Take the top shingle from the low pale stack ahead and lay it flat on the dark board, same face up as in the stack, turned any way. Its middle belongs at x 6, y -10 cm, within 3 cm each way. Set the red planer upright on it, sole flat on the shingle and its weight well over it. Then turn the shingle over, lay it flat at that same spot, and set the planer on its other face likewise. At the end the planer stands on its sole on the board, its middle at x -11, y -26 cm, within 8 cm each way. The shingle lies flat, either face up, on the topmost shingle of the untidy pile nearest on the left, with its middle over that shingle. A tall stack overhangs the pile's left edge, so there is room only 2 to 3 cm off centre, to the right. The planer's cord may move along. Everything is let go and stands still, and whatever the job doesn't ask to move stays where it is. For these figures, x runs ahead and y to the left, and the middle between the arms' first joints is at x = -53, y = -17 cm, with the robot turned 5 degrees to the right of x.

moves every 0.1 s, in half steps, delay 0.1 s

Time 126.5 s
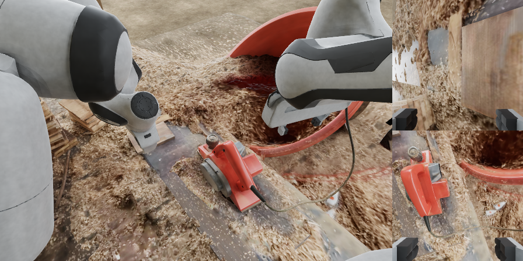C546 R555608354500600500595500530076e572516243 L439657408467579552542561433078e450533315

L557512562490504493500
L562514571489504491500
L544510555493504493500
L541510558493504496500
L542510562493502496500
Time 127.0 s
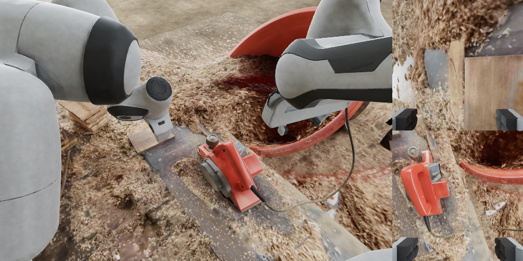C546 R555608354500600500595500530076e572516243 L450659419471583547544555429078e451537320

L551508568492502497500
L558508575490502496500
L560510581490502496500
L545508565494502497500
L538518557496502498500
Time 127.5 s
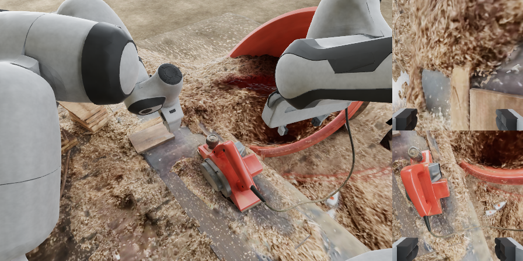C546 R555608354500600500595500530076e572516243 L459660430475587542546549426078e449543325

L531528550496500498500
L522538534
L512542524
L507538516
L503530511
